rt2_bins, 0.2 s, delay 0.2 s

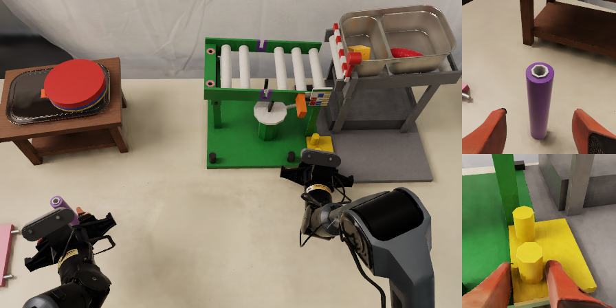R 466 -221 32, 90 -15 -41, -17 -98 -1, 29. L 280 310 127, 74 46 -50, 52 -85 0, 51. Camera -2 -8 849, 51 -1 -86, -2 -100 0

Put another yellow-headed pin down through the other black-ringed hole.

0 115 129 141 128 128 128 181 128 128 128 128 128 128 127
